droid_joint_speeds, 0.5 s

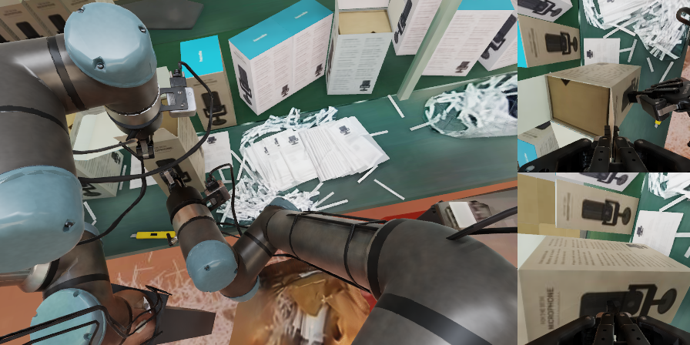R joints 150 -51 104 -210 -107 -83, 338 316 168, 69 62 -38, -28 -26 -92, 1. L joints 37 -115 113 -76 -66 -169, 350 321 304, 21 40 -89, -88 -32 -35, 3. Camera 77 2 749, 44 16 -88, 18 -98 -9

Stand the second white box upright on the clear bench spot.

[0.03, -0.02, 0.05, -0.02, -0.02, 0.01, 0.98, 0.08, 0.05, 0.03, -0.06, -0.16, 0.12, 0.80]
